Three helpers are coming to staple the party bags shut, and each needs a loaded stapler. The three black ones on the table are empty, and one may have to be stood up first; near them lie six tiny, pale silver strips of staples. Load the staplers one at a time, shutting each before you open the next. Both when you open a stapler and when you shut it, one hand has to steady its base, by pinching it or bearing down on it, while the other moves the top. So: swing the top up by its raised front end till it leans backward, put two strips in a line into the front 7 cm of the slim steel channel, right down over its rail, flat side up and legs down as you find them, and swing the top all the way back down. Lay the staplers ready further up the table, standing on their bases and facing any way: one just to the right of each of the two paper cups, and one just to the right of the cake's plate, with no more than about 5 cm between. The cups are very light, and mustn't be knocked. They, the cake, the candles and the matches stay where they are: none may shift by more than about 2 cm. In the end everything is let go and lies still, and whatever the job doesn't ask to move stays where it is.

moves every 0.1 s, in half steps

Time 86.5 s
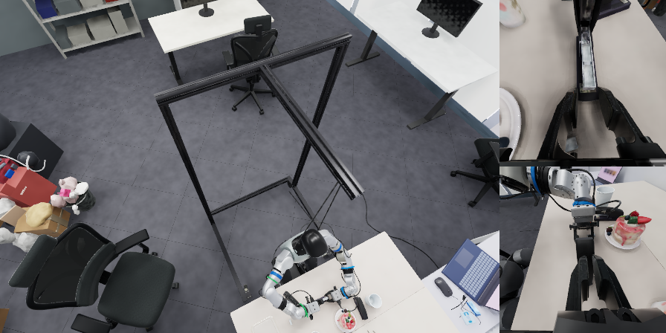C561 R604924261582549528532502405008e530885270 L623954267430567476467499594031e646910323

R557526526494498513500
R554532523494498513500
R533522513493498508500
R527524508493498508500
R527524505493498505500
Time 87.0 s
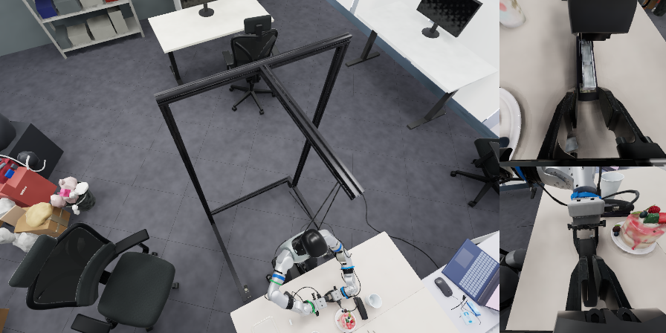C561 R613930265578555528532503405008e537888268 L623954267430567476467499594031e646911323

R530526508495498506500
R520514504495498503500
R514514502493498505500
R514512502493498502500
R514512505493496502500
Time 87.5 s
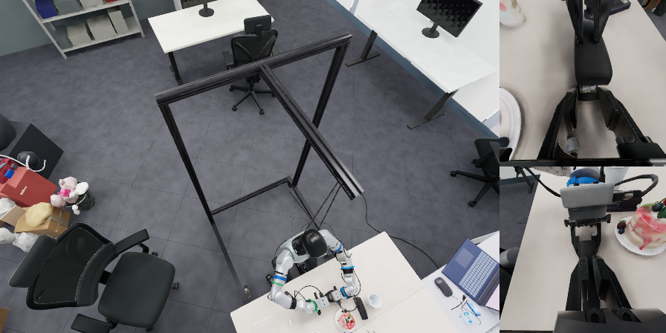C561 R616935266576559527531502405008e541891267 L623954267430567476467499594031e646910323

R513510503494496500500 Le506492500
R512512505 Le506492500
R513512503496498502500
R512512505
R509508505
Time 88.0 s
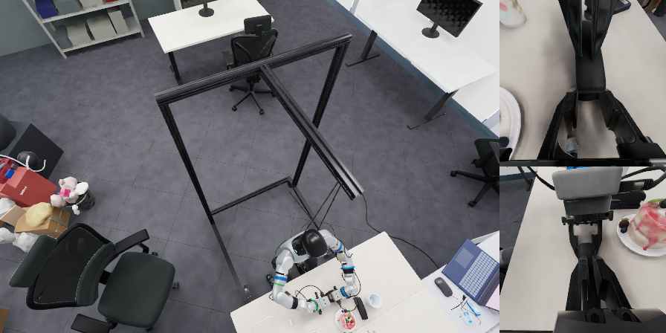C561 R618938266576560526531502405008e543892267 L623954267429566475466499594031e647910323

R507504504
R505504504
R505504504
R503504505
R502504504
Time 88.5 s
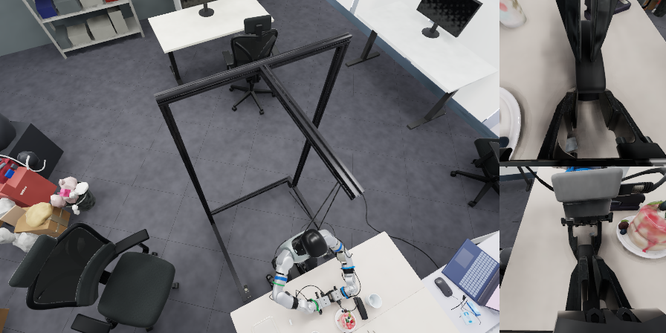C561 R619938266576559526532501405008e544892267 L623954267429566475466499594031e647910323

R502504504
R500504503
hold
hold
hold
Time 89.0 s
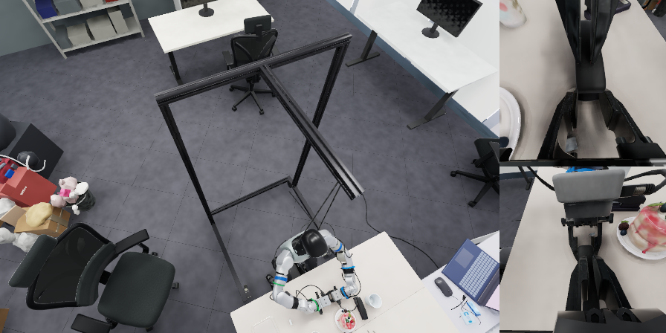C561 R619938266576560526532500405008e544892266 L623954267429566475466499594031e647910323

R484482497500498503540
R470464492500498503540
R453456496499476504529
R453446499497456503510
R452458500489438506500
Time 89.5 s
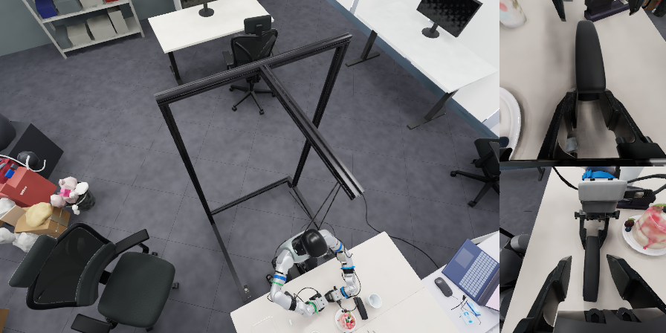C561 R610932266566565538548502412051e541887266 L623954267429566475466499594031e647910323

R443474498487430512500
R442482500484426512500
R440484498482424511500
R439486497479424508500 L500488500495500514490
R439488497476422506500 L500474500491500529490
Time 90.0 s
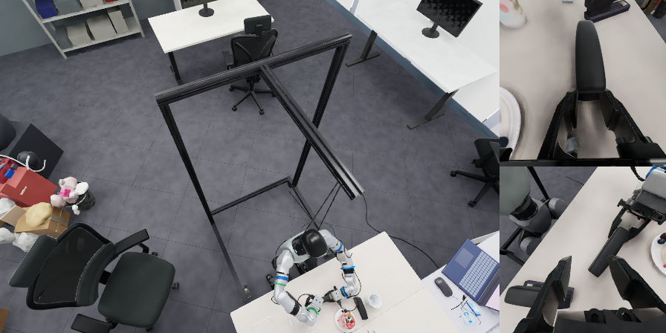C561 R597930267531575558587502451051e546885265 L623954267427564475466498594031e647910325

R440492495476422503500 L497462495484478536490
R440494495475422502500 L491454489481460537490
R440498493474422499500e518462497 L483452483479442527490
R437502496476422497500 L480450474480436517490
R435510501481424497500 L481450473481432510490
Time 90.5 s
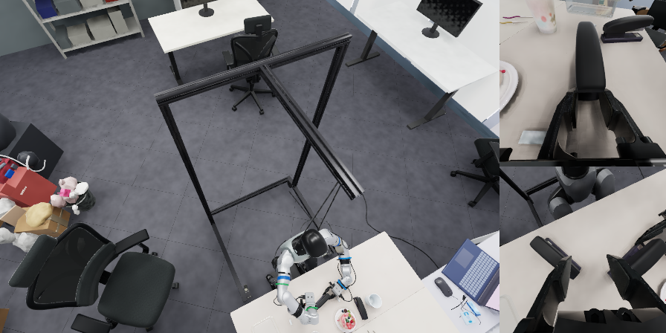C561 R584930266497586551600500507051e549880265 L620952269432548444434494575031e647917339

R436510500478422494500 L483450471482432505490
R437510496478420492500 L486454474482430503490
R442510497479420487500 L487458475483430501490
R448510499483426486500e478480504 L487460478483430501490
R450512499483432486500e471482506 L490462481484430500490
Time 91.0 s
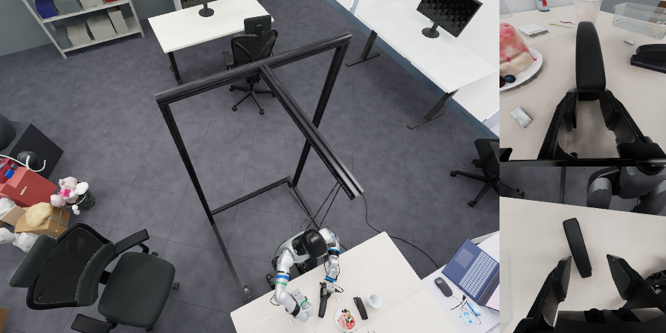C561 R571934266480593530581499558051e545879265 L617950266472544415404496529031e637925349

R455516506488450492500 L493464483486430495490
R460522513494466495500 L491468486488432495490
R479514511498482496500 L490472484491436495490
R492502503500492497500 L493476481494440495490
R500496500e500492500 L495482485494464495490e450506475
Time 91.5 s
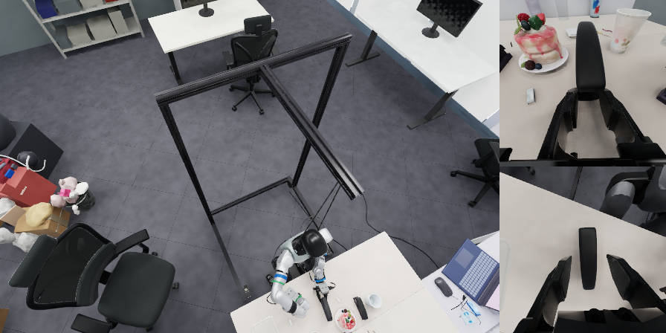C561 R565937267478595522569499572051e541879266 L616947263519543412402499479031e618931346

R499496502e500492500 L494486495494486495490e489500488
R497496500 L498488472503496500490
R497496500e499496502 L492480467e503496460
Re499496502 L490486478499500507490e508496473
L500496473506496505490
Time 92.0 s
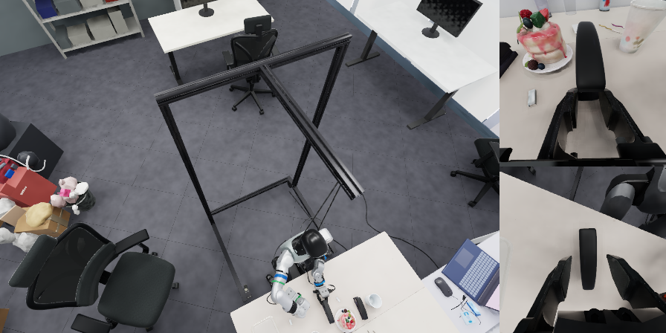C561 R565937267477595522568499573051e541878266 L618948260526547416404503472031e617931340

Re499496502 L495488469500498506490e503492463
L498490451509502508490
Re499498502 L499492467506502505490e510488458
Re499498502 L496488478503502505490e509490471
Re499498502 L490488494e512496492
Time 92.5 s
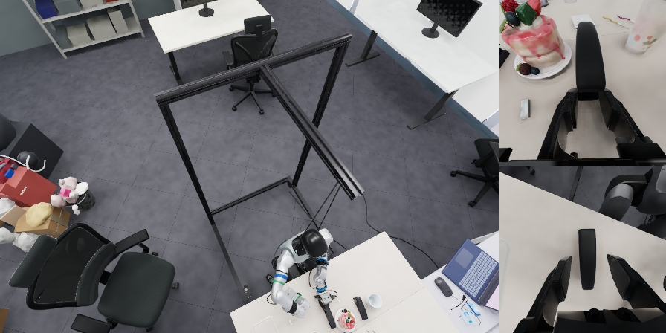C561 R565937268478595523568498573051e541878266 L619950254525555420404502472031e619928331

L498488463503502505490
Re499500502 L496484462e512482460
L500498452513502509490
L504510447524502513490
L504520453521500510490
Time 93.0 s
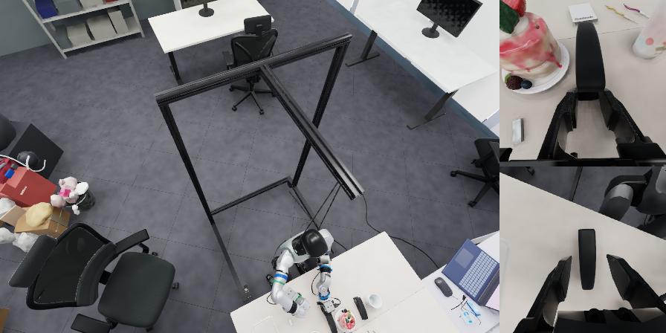C561 R565937268478595523568498573051e541878266 L621951246523565427404502472031e621924321

L500532473513500509490
L495516485
L494504492
L493504499
L493504502
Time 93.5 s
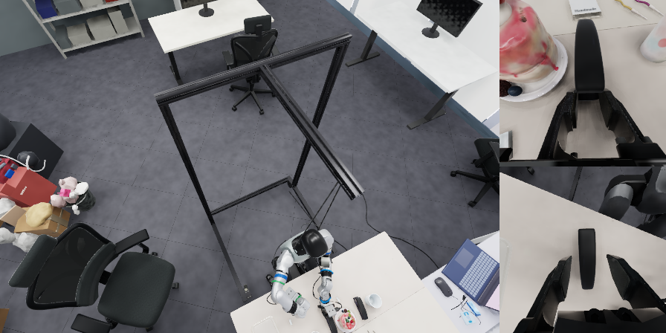C561 R565937267478595523568498573051e541878266 L621954243522567429405500470030e621921317

L493504502
L493504502
L493504502
L493504502
L493504502
L493504502
L494504500
L493504502
L495504503
R497510503 L495504503500502500516
R495518503500498500500 L493502502500502500516
R492528506 L492482515501502498511
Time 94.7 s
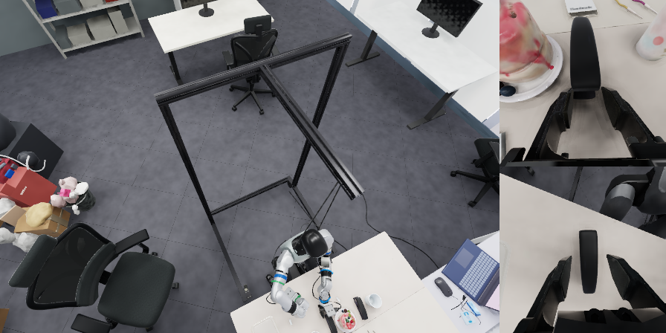C561 R564939268477595523568498573051e541879266 L620954244520568429404499472044e621922318

R497518503e494512500 L497482516e503504508
R497520503 L492464522
R495526503 L488456532493506502500
R491532508 L482452548490512502500
R495530506 L487456542490536502500
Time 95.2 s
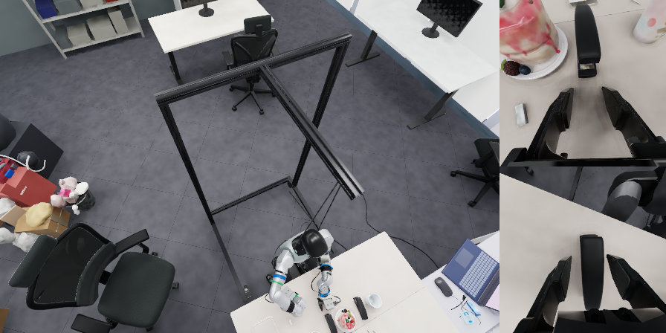C561 R561945269477594524569498573051e539883267 L619951254516571431403501477045e623924324

R498528506 L494460534490560502500
R498526506 L498468527492574503500
R498522506 L485470524492582506500
R498518506 L482470521492584509500
R499516504 L486472522492582509500
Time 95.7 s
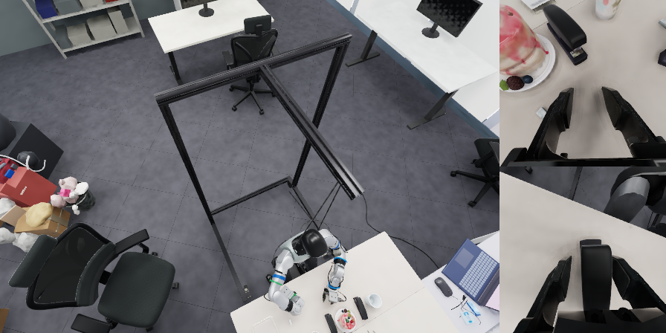C561 R560950270477595523569499573051e538887267 L622949262477571433405499531045e645917332

R502510504 L490474521491582508500
R503504503 L498476520490580505500
L503476521490580502500
L507476522490580502500
L511478521490572502500
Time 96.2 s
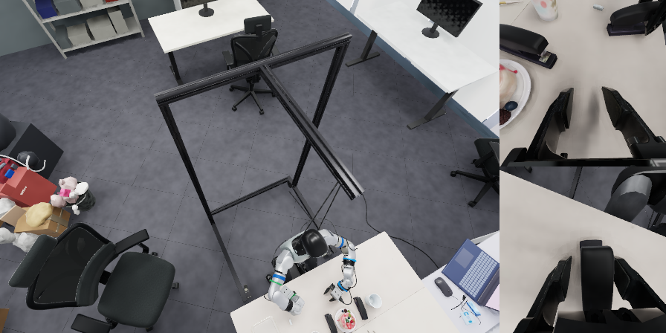C561 R560951270478595523568499573051e538887267 L623948269440568459440495579045e654905333

L514480518490564499500
L514480512490552499500
L512480508490544499500
L508482499490526499500
L507482492490512499500
